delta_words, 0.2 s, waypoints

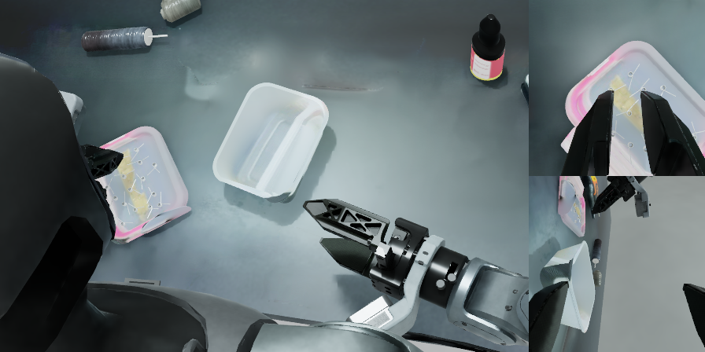R -86 598 190, -88 5 47, 0 -99 11, 81. L -350 668 318, 26 79 55, 93 -6 -36, 19. Camera 715, -22 90 37, 97 23 0

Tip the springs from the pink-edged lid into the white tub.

R right 0 tipaway 0 open 1 L left 19 up 3 away 7 tipaway 1 ccw 1 tipleft 1 open 1
